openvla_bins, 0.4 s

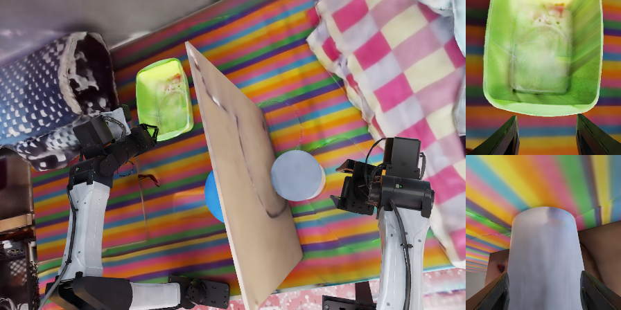R 245 67 716, -28 -2 96, -24 97 -5, 60. L -239 -62 868, 26 -42 87, 85 -32 -41, 50. Camera 871, -35 -12 -93

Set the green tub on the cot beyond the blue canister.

128 128 128 128 128 128 155 75 87 179 135 137 124 130
